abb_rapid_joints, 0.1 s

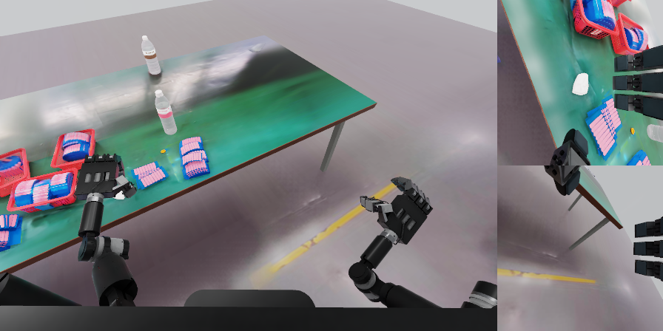R joints 105 -70 -124 -34 95 -91 -14, 528 -469 83, 62 21 -76, -21 97 10, 114, tips -112 -41 144, -161 -174 131, -137 -196 130, -110 -215 123. L joints -87 -110 -157 90 -118 -43 -34, 558 470 109, 8 10 -99, 62 78 12, 75, tips -112 56 137, -131 140 138, -105 159 138, -80 177 129. Torso joints 23. Base. Camera 42 0 823, 66 0 -75, 1 -100 0
T_ROB_R: MoveAbsJ [104.8,-69.8,-124.1,-34.1,94.7,-91.3,-13.6], vmax, fine, tool0;
T_ROB_R: g_MoveTo 114.0;
T_ROB_R: Set_thumb [-111.8,-40.5,144.2];
T_ROB_R: Set_index [-161.5,-173.8,130.8];
T_ROB_R: Set_middle [-136.5,-196.0,130.3];
T_ROB_R: Set_ring [-109.9,-215.0,122.7];
T_ROB_L: MoveAbsJ [-87.2,-109.8,-156.8,89.8,-117.7,-42.5,-33.8], vmax, fine, tool0;
T_ROB_L: g_MoveTo 74.9;
T_ROB_L: Set_thumb [-111.8,55.9,137.4];
T_ROB_L: Set_index [-130.5,139.8,137.7];
T_ROB_L: Set_middle [-105.3,159.2,137.5];
T_ROB_L: Set_ring [-80.4,177.5,129.0];
Set_torso [23.5];
Set_base [0.0,0.0,0.0];

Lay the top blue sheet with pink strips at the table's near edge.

T_ROB_R: Set_thumb [-111.7,-40.4,144.2];
T_ROB_R: Set_index [-160.9,-173.2,131.1];
T_ROB_R: Set_ring [-109.2,-214.1,123.2];
T_ROB_L: g_MoveTo 74.3;
T_ROB_L: Set_thumb [-111.6,56.0,137.4];
T_ROB_L: Set_index [-130.8,140.2,137.7];
T_ROB_L: Set_middle [-105.7,159.7,137.5];
T_ROB_L: Set_ring [-80.7,177.9,129.0];
Set_base [10.0,-0.9,-0.9];
